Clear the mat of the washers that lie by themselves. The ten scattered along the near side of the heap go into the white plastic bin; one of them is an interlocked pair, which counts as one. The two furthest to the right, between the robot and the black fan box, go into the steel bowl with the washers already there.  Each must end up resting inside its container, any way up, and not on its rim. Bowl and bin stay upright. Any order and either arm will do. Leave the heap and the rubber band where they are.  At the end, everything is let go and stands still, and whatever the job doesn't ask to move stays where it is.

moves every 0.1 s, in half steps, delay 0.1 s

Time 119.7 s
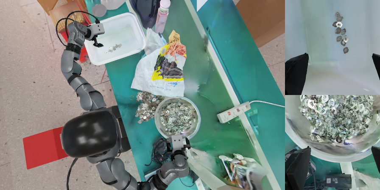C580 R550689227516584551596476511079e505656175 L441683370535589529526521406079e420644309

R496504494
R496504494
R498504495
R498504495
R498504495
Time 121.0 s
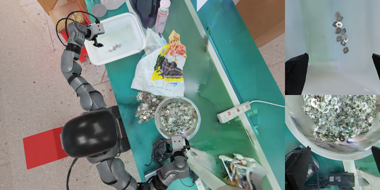C580 R549690226514585551597478510080e505656174 L441683370535589529526521406079e420644309

hold
hold
hold
hold
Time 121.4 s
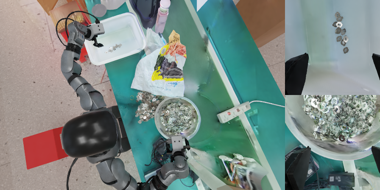C580 R549690226514585551597478510080e505656174 L441683370535589529526521406079e420644309

hold
hold
hold
hold
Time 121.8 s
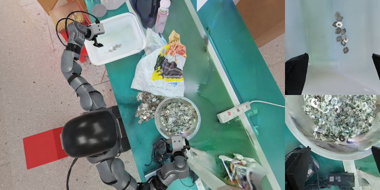C580 R549690226514585551597478510080e505656174 L441683370535589529526521406079e420644309

done
